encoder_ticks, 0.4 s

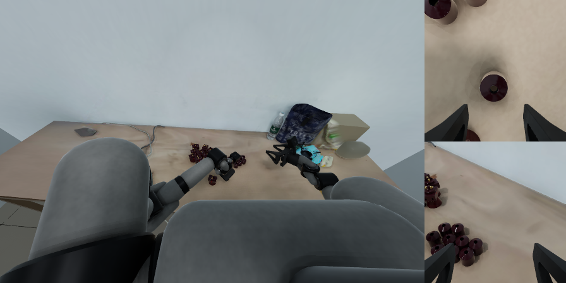R joints 30 38 22 -121 24 10 -45, 492 -258 191, 76 59 -28, 61 -79 -1, 63. L joints -7 20 -46 -109 14 73 -1, 415 -22 74, 22 -27 -94, -76 -65 1, 44. Torso joints 708. Base. Camera 62 60 702, 69 0 -72, 0 -100 0
2395,2475,2297,667,2325,2162,1540,63,1971,2276,1519,808,2211,2881,2037,44,708,0,0,2048

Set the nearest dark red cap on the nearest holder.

2395,2475,2297,667,2325,2162,1540,64,1973,2280,1522,806,2214,2882,2041,45,708,0,0,2048
